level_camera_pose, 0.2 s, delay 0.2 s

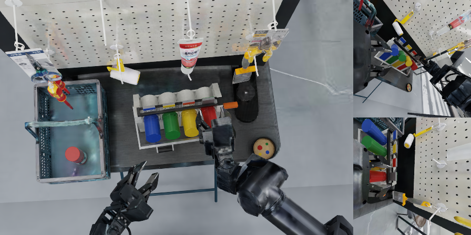R 93 1333 315, -14 51 85, 99 0 16, 52. L -82 1356 161, 48 39 79, 65 44 -62, 41. Camera 1603, 0 97 22, 100 0 0
R523833329486551585599500516052 L479839290548539579565544438041

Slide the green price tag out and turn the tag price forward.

L477838285561527574571521433040
